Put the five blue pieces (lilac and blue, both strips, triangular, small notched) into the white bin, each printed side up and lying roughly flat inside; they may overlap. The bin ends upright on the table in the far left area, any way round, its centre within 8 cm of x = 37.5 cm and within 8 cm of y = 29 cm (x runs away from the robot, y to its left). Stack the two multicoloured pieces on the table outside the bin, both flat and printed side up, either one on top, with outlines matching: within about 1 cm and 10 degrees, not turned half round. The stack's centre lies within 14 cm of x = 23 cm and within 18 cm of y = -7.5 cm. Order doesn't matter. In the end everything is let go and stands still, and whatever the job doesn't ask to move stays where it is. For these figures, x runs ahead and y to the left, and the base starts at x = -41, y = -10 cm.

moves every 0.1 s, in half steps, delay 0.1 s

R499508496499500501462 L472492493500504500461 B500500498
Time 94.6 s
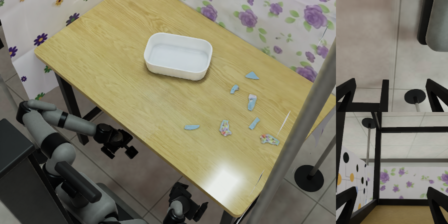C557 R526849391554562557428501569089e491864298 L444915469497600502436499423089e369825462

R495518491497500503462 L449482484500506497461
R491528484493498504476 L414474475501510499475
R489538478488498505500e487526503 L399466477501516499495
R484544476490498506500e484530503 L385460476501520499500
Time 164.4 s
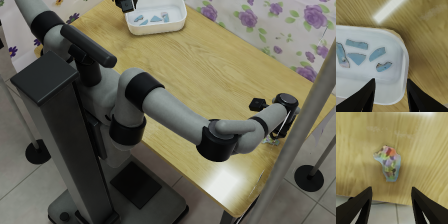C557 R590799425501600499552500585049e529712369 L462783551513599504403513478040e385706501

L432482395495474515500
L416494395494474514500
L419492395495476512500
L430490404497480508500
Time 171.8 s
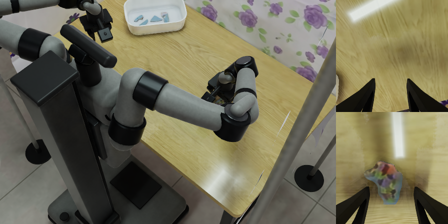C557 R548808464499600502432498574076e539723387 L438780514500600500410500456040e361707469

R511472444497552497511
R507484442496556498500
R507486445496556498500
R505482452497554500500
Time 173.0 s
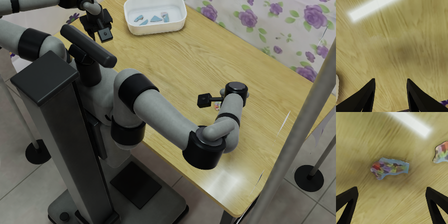C557 R551799438502600501515499599086e520708362 L438780514500600500410500456040e361707469

R494498497
R496498496
R496498496
R497498497
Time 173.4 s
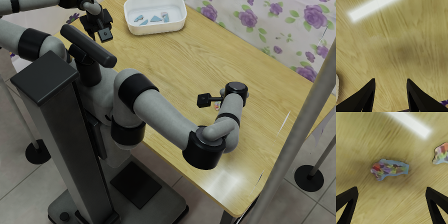C557 R551799438501600501515499599086e520708362 L438780514500600500410500456040e361707469

hold
hold
hold
R497518497
R497536497497498500500
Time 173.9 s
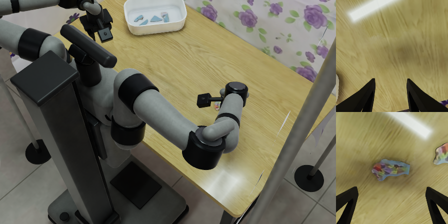C557 R551799438501600500515500599086e521708363 L438780514500600500410500456040e361707469

R500550497
R500552503
R506542500
R504530502
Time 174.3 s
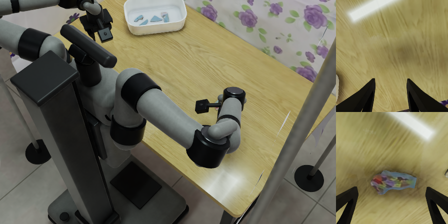C557 R550808437500600499514501599086e523710364 L438780514500600500410500456040e361707469

R506518503
R504514502
R507514502
R507512502
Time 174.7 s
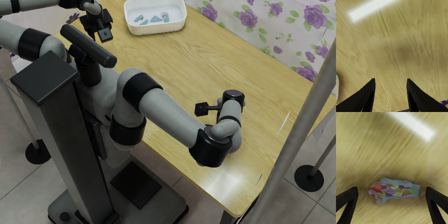C557 R550811437500600499514501599086e525711365 L438780514500600500410500456040e361707469

R507508502501500499495
R504506502501500499495
R504504502501500499492
R504504499500500497492
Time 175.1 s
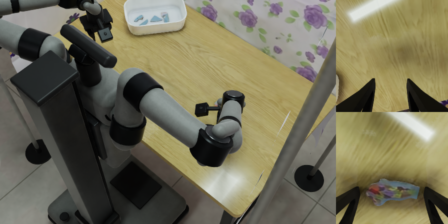C557 R550812438500600499513501599079e525712366 L438780514500600500410500456040e361707469

R504504499499500499492
R504504499500500500492
R501502499500500500492
R501500499500502500492
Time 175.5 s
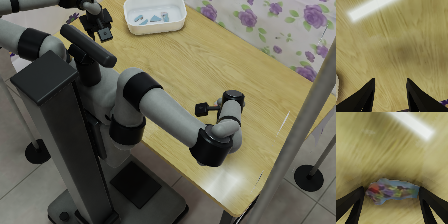C557 R550812437501600499513501599067e525712366 L438780514500600500410500456040e361707469

R501500499500502500492
R501502499500500500492
R501502501500500500495
R501500501500500500506
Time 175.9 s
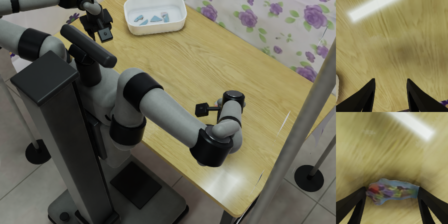C557 R550812437501600499513501599065e525712366 L438780514500600500410500456040e361707469

hold
hold
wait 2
R500484508500504500500
R499468517
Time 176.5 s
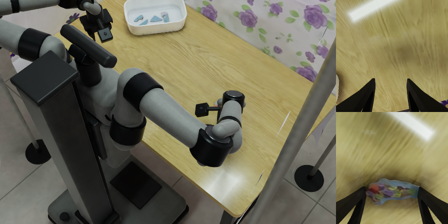C557 R550812437500600499515501599065e525712366 L438780514500600500410500456040e361707469

R496452547501518499500
R499442574502532496500
R493446587501540499500
R487452587500542500500
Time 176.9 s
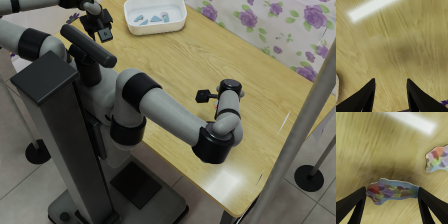C557 R550803448500600498536501593065e528712370 L438780514500600500410500456040e361707469

R487454584500540500500
R484454587503536500500
R488486562503520500500
R493520534500508500500
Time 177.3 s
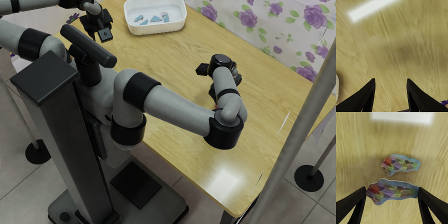C557 R547797463500600500558500581065e534714379 L438780514500600500410500456040e361707469

R500522508
R503508503
R503496506
R504494504
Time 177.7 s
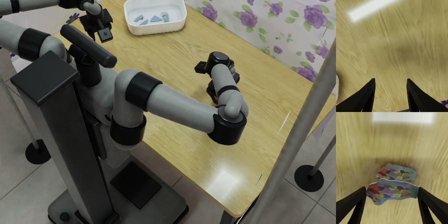C557 R547800463499600498560502580065e536716383 L438780514500600500410500456040e361707469

R504494504
R504494504
R503494506
R503496503
R501498501
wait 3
R504510502
R508524500500502500500
R508536500
R503542497499504501500
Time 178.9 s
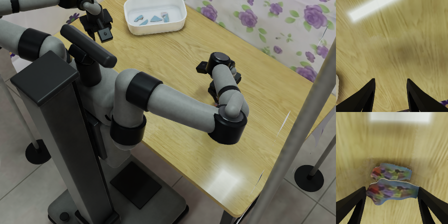C557 R549803464500600499561500579065e536718384 L438780514500600500410500456040e361707469

R499534499
R496526496
R497518497
R499516496
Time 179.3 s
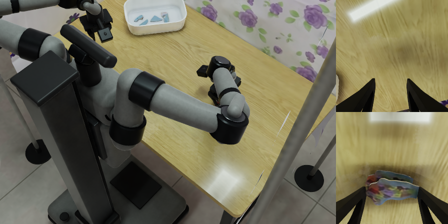C557 R549808464500600499562501579065e538720385 L438780514500600500410500456040e361707469

R499514496
R499510496
R499508496500500500514
R497506497500500500513
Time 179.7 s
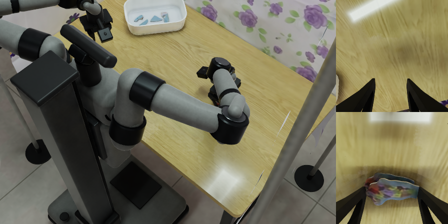C557 R550809465500600500562500579069e538721385 L438780514500600500410500456040e361707469

R497504494499500501508
R497504494
R497504494
R496504496
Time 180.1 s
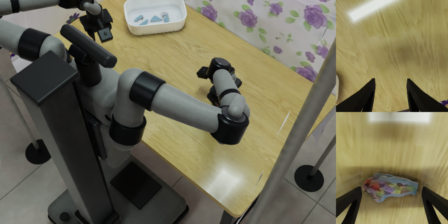C557 R549810464500600500562500579076e538721385 L438780514500600500410500456040e361707469

R497484497
R499464499
R499436499
R499416501
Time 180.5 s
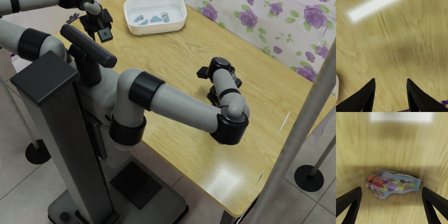C557 R549807463499600498562502579076e537719384 L438780514500600500410500456040e361707469

R503412506
R501422504
R496458501
R496482501
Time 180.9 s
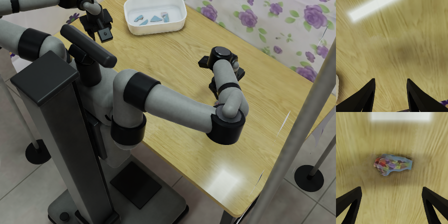C557 R550792464501600499562500578076e534714381 L438780514500600500410500456040e361707469

R496494501
R494494500
R494496500
R494496500
R496496501
R499494501
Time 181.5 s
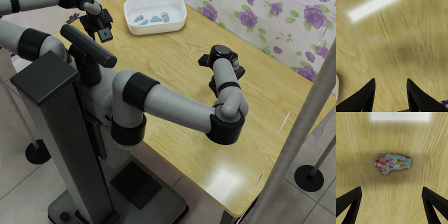C557 R549792464500600499562501578076e534713381 L438780514500600500410500456040e361707469

R499496501
hold
hold
hold
